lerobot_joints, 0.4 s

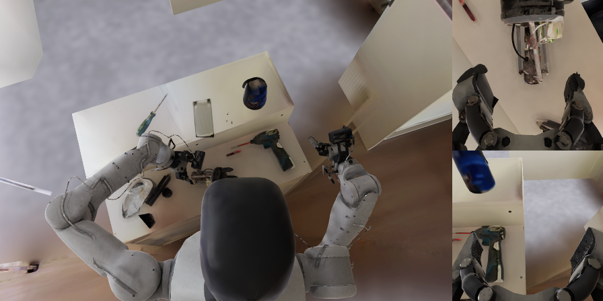R joints -86 -75 122 -128 -49 -27 60, 455 -355 262, 94 23 -26, 25 -97 2, 120. L joints 8 -36 4 -94 45 -56 -16, 376 140 94, -12 -58 -81, -97 25 -3, 95. Camera 70 16 1243, 32 -1 -95, -4 -100 -1
{"right_j1.pos": -86.1, "right_j2.pos": -75.1, "right_j3.pos": 122.3, "right_j4.pos": -127.5, "right_j5.pos": -48.9, "right_j6.pos": -26.6, "right_j7.pos": 60.2, "right_grip.pos": 100, "left_j1.pos": 8.3, "left_j2.pos": -36.4, "left_j3.pos": 4.3, "left_j4.pos": -94.4, "left_j5.pos": 45.3, "left_j6.pos": -56.2, "left_j7.pos": -15.6, "left_grip.pos": 79}

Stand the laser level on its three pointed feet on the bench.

{"right_j1.pos": -86.1, "right_j2.pos": -75.1, "right_j3.pos": 122.3, "right_j4.pos": -127.5, "right_j5.pos": -48.9, "right_j6.pos": -26.6, "right_j7.pos": 60.2, "right_grip.pos": 100, "left_j1.pos": 10.7, "left_j2.pos": -41.0, "left_j3.pos": 8.0, "left_j4.pos": -93.2, "left_j5.pos": 47.9, "left_j6.pos": -50.1, "left_j7.pos": -13.7, "left_grip.pos": 77}
